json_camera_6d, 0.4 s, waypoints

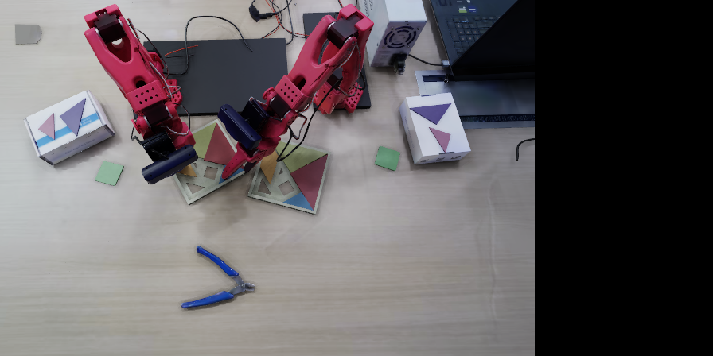R -168 -34 643, -1 35 94, 86 -47 19, 27. L -47 -16 639, -43 62 66, 66 -28 69, 53. Camera 622, 1 -34 -94
{"right": {"position": [-0.168, -0.034, 0.643], "rotation": [-0.508, -0.807, 0.300, 0.861, -0.473, 0.187], "gripper": 0.027}, "left": {"position": [-0.047, -0.016, 0.639], "rotation": [-0.615, -0.731, 0.296, 0.664, -0.277, 0.694], "gripper": 0.053}}

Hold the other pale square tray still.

{"right": {"position": [-0.168, -0.033, 0.650], "rotation": [-0.508, -0.812, 0.288, 0.861, -0.473, 0.187], "gripper": 0.023}, "left": {"position": [-0.046, -0.017, 0.642], "rotation": [-0.615, -0.731, 0.296, 0.664, -0.277, 0.694], "gripper": 0.054}}
